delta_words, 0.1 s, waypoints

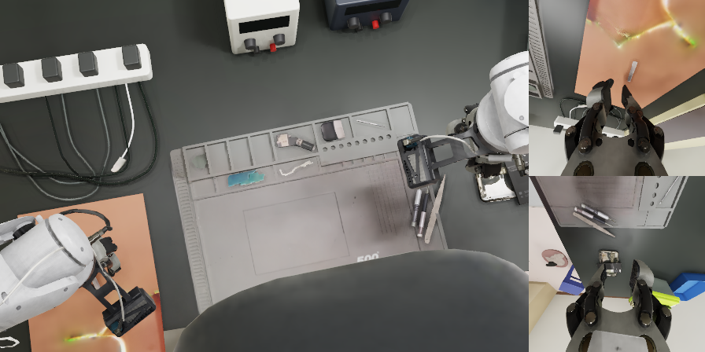R 298 943 202, 1 100 -1, -22 1 98, 44. L -260 1027 41, 1 100 3, -78 3 -62, 13. Camera 1078, 0 99 17, 100 0 0

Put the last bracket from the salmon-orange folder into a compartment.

R right 0 tipaway 0 open 1 L left 3 down 1 near 4 cw 2 close 1
